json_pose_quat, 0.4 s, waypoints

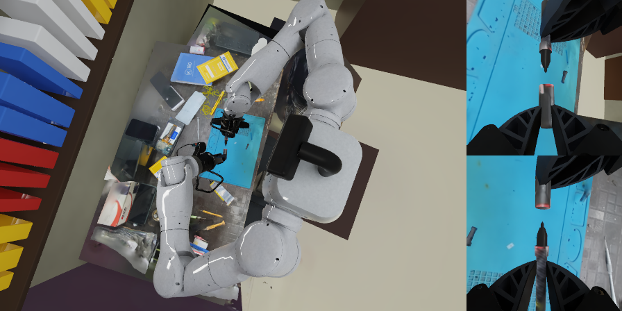R 257 -104 64, 5 34 -94, 93 32 17, 10. L 227 -7 69, -42 -54 -73, -71 -30 63, 16. Camera 126 130 1091, 6 -15 -99, -92 -40 0
{"right": {"position": [0.257, -0.104, 0.064], "rotation": [0.078, -0.560, -0.810, -0.158], "gripper": 0.010}, "left": {"position": [0.227, -0.007, 0.069], "rotation": [0.365, 0.806, -0.463, -0.049], "gripper": 0.016}}

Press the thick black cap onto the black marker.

{"right": {"position": [0.256, -0.104, 0.064], "rotation": [0.082, -0.559, -0.810, -0.158], "gripper": 0.000}, "left": {"position": [0.232, -0.020, 0.067], "gripper": 0.000}}
